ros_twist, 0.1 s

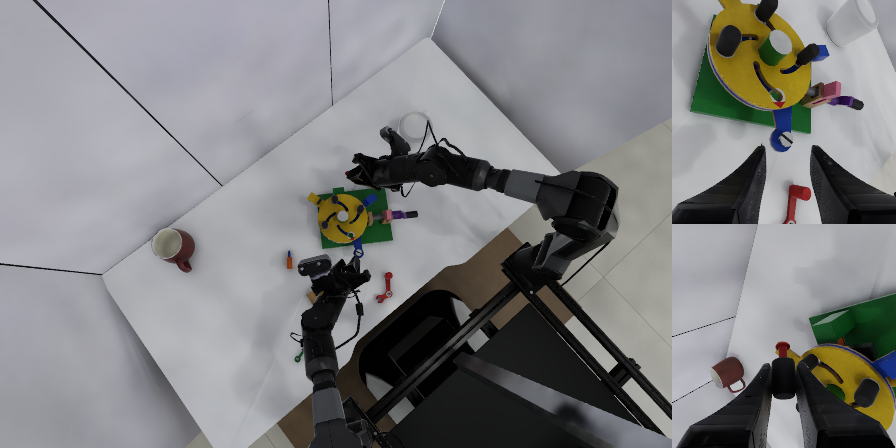R 430 -75 185, 53 43 -74, -64 -37 -67, 17. L 284 65 142, 31 -66 -69, -39 -75 54, 32. Camera 240 140 1022, 15 -12 -98, -63 -78 0

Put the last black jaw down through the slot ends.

right_twist: {linear: {x: -0.102, y: 0.117, z: 0.028}, angular: {x: 0.44, y: 0.96, z: -0.36}}
right_gripper: {position: 0.002}
left_twist: {linear: {x: 0.000, y: 0.000, z: 0.000}, angular: {x: 0.00, y: 0.00, z: 0.00}}
left_gripper: {position: 0.032}
